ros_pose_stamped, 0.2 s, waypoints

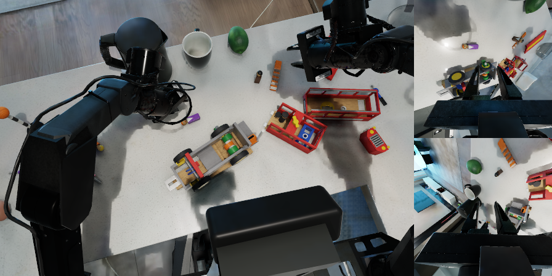R 480 -207 245, 50 28 -82, -81 -19 -55, 30. L 448 69 153, 21 -46 -86, 34 -80 50, 34. Camera 169 52 816, 26 -5 -96, -18 -98 0
right_pose: {position: {x: 0.4799, y: -0.2073, z: 0.2448}, orientation: {x: -0.762, y: 0.575, z: -0.121, w: 0.272}}
right_gripper: {position: 0.0299}
left_pose: {position: {x: 0.4478, y: 0.0690, z: 0.1525}, orientation: {x: 0.946, y: 0.193, z: 0.057, w: 0.254}}
left_gripper: {position: 0.0339}

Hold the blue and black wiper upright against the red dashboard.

right_pose: {position: {x: 0.4774, y: -0.2355, z: 0.2275}, orientation: {x: -0.733, y: 0.621, z: -0.100, w: 0.258}}
right_gripper: {position: 0.0293}
left_pose: {position: {x: 0.4478, y: 0.0690, z: 0.1527}, orientation: {x: 0.946, y: 0.193, z: 0.057, w: 0.254}}
left_gripper: {position: 0.0347}
